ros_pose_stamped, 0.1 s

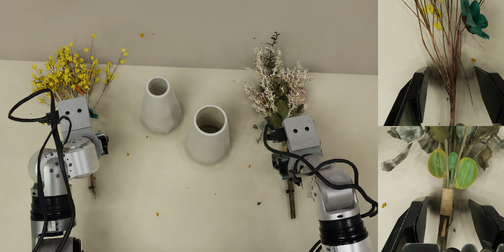R 359 -186 13, 47 16 -87, 26 -96 -4, 41. L 375 185 12, 49 13 -86, 27 -96 0, 45. Camera 70 -18 918, 35 2 -94, 5 -100 0
right_pose: {position: {x: 0.3590, y: -0.1861, z: 0.0126}, orientation: {x: -0.958, y: -0.123, z: -0.254, w: 0.052}}
right_gripper: {position: 0.0411}
left_pose: {position: {x: 0.3745, y: 0.1853, z: 0.0116}, orientation: {x: -0.955, y: -0.130, z: -0.263, w: 0.035}}
left_gripper: {position: 0.0455}

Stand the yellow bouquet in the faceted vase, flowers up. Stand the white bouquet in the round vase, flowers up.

right_pose: {position: {x: 0.3598, y: -0.1836, z: 0.0126}, orientation: {x: -0.957, y: -0.125, z: -0.254, w: 0.054}}
right_gripper: {position: 0.0397}
left_gripper: {position: 0.0445}
